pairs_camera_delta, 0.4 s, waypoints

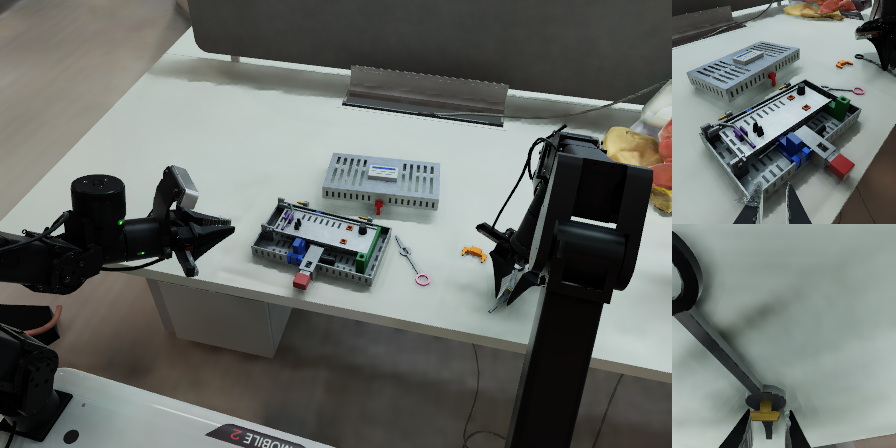R 264 111 853, -25 83 49, 67 52 -53, 17. L -167 6 821, 85 -13 51, 47 61 -63, 13. Camera 690, 0 -71 -70

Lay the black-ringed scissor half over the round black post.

R: position x=+0 y=+0 z=+0 rotation rx=+0.2 ry=+0.1 rz=+0.0 grip=-3 | L: position x=+0 y=+0 z=+0 rotation rx=-0.1 ry=-0.1 rz=+0.0 grip=-1
